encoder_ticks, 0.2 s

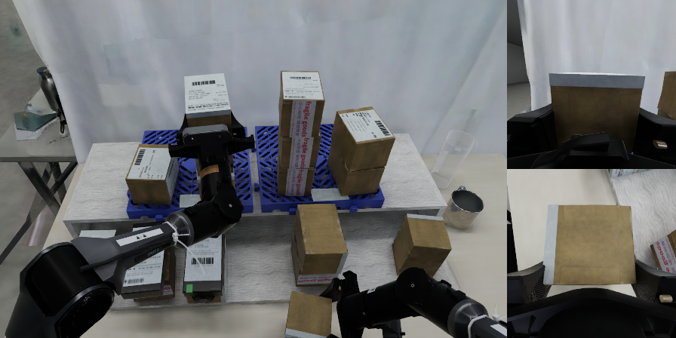R joints 1 66 -23 47 43 87, 158 -141 113, 14 56 -81, 97 -22 1, 84. L joints -45 107 -78 -62 -62 55, 468 78 373, 98 13 18, 13 -99 1, 79. Camera -131 0 828, 71 -1 -71, -2 -100 0
2056,2794,1789,2579,2540,3032,84,1538,3263,1165,1341,1343,2671,79

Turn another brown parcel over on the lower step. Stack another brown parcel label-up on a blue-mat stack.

2053,2796,1800,2575,2539,3030,60,1538,3263,1165,1342,1343,2670,60
